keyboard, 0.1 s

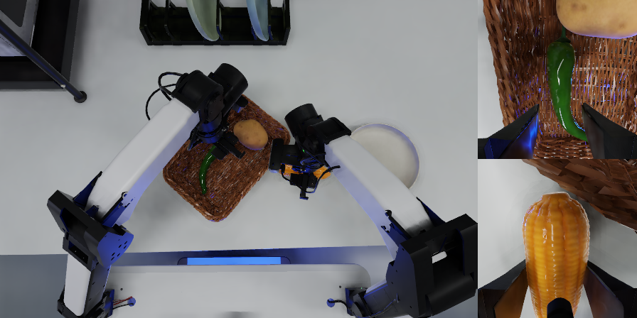R 155 740 157, 1 100 -2, 18 2 98, 43. L -60 669 200, -1 100 -2, 77 -1 -63, 38. Camera 767, 0 97 24, 100 0 0

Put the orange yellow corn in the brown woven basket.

R> r16 s2 x15
